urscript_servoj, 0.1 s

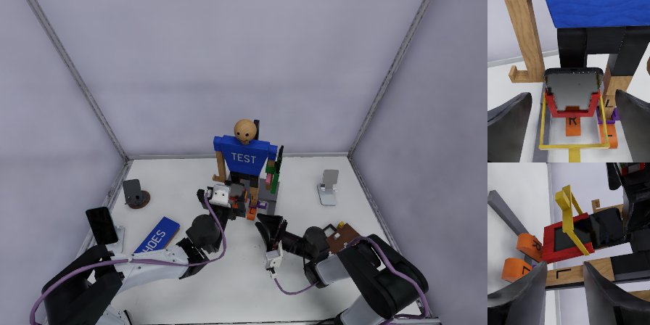R joints 24 95 16 79 -43 -75, 301 -74 153, 39 92 2, 22 -11 97, 38. L joints -51 93 44 56 -36 4, 365 22 236, 96 -25 11, -25 -97 1, 84. Camera -79 -18 836, 69 -1 -72, -2 -100 0
servoj([0.4179, 1.6585, 0.2844, 1.3809, -0.7516, -1.3112]) # right
rq_move(147) # right
servoj([-0.8824, 1.6221, 0.7613, 0.9839, -0.6218, 0.0702]) # left
rq_move(18) # left

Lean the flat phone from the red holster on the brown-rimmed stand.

servoj([0.4388, 1.7914, 0.3822, 1.4287, -0.8371, -1.4827]) # right
rq_move(19) # left
